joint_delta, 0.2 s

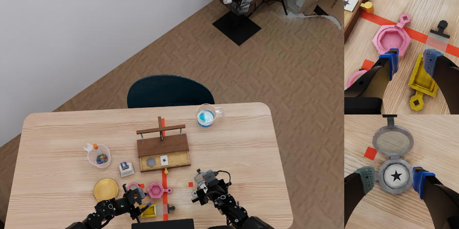R joints 4 51 -44 88 44 -10 -11, 249 -165 56, 54 21 -81, 36 -93 0, 49. L joints -15 -48 60 81 -21 -23 -9, 203 74 73, 31 -72 -62, -92 -39 0, 33. Camera -29 -26 1299, 44 -2 -90, -6 -100 -1

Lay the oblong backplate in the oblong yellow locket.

R511510515591503441437499 L504498499501501503496501
